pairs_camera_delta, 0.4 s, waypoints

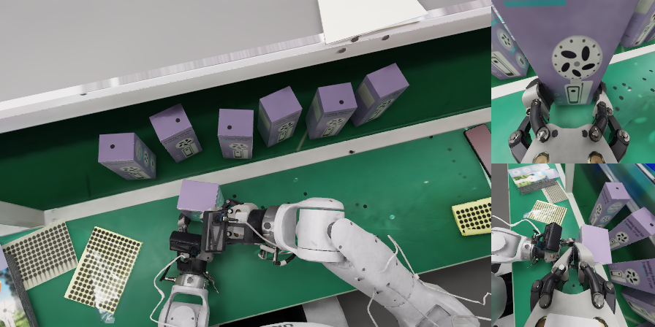R -82 116 709, -87 1 49, 6 -99 13, 0. L -103 128 858, 13 -91 40, 99 12 -3, 81. Camera 921, 0 -25 -97

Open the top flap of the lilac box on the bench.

R: position x=+2 y=-25 z=-25 rotation rx=+0.4 ry=-0.1 rz=+0.6 | L: position x=+1 y=+2 z=+2 rotation rx=-0.6 ry=-0.1 rz=+0.4 grip=-20
